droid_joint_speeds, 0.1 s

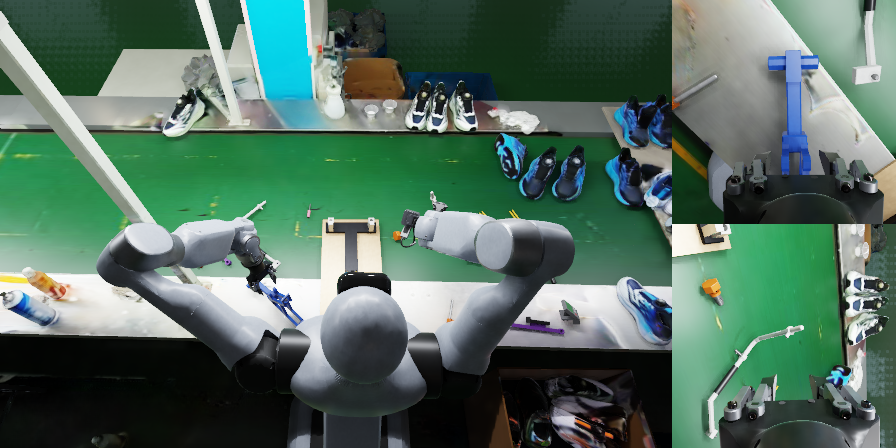R joints -80 -80 39 126 100 -26 11, 515 -273 312, 68 -27 -68, 66 -15 73, 38. L joints 95 44 -33 -115 154 14 -46, 316 293 121, -12 -14 -98, 78 -63 0, 55. Camera -192 33 1330, 54 2 -84, 3 -100 -1

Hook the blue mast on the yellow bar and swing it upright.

[0.01, -0.10, -0.02, 0.29, -0.42, -0.03, 0.45, 0.58, -0.01, 0.24, 0.14, 0.00, -0.07, 0.09, 0.19, 0.38]
